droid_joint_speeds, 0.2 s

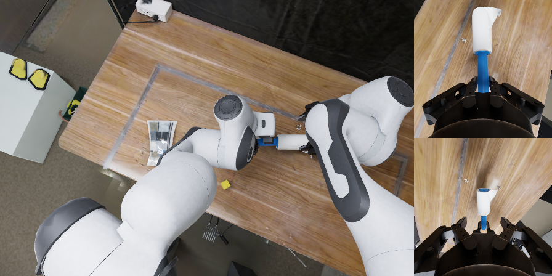R joints 7 23 3 -98 15 117 28, 625 -86 229, -10 24 -97, -94 -34 1, 85. L joints -11 22 -7 -122 -33 152 36, 581 29 125, 12 -34 -93, -94 -33 0, 28. Camera 311 103 1036, 23 9 -97, 38 -93 0

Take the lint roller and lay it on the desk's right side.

[0.00, 0.00, 0.00, 0.00, 0.00, 0.00, 0.00, 0.00, -0.01, 0.00, 0.00, 0.01, 0.01, 0.00, -0.01, 1.00]
